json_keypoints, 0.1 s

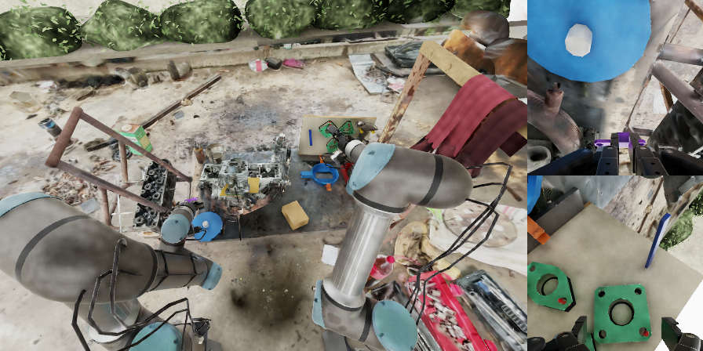R 756 -354 220, 93 15 -32, 16 64 75, 79. L 508 313 99, 74 12 -67, -16 99 0, 14. Camera -43 26 924, 63 -4 -77, -8 -100 -2
{"right": {"points": [643.4, -371.5, 259.0, 747.7, -385.5, 183.0, 763.5, -322.3, 257.2]}, "left": {"points": [419.3, 298.1, 179.0, 504.8, 329.3, 99.0, 510.2, 296.0, 98.9]}}

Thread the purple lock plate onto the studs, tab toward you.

{"right": {"points": [643.3, -371.3, 259.1, 747.6, -385.2, 183.2, 763.4, -322.2, 257.2]}, "left": {"points": [410.6, 295.5, 199.5, 497.0, 317.9, 118.7, 499.8, 298.1, 118.6]}}
